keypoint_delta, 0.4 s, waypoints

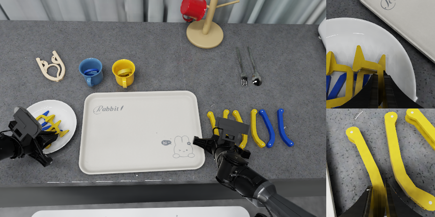R 214 724 269, 12 76 64, 97 5 -24, 12. L -291 703 258, 46 72 52, 74 2 -67, 7. Camera 745, 5 89 46, 100 -6 0

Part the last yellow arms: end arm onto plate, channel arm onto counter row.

R498502504512497501490494509 L501504500497499502507501492
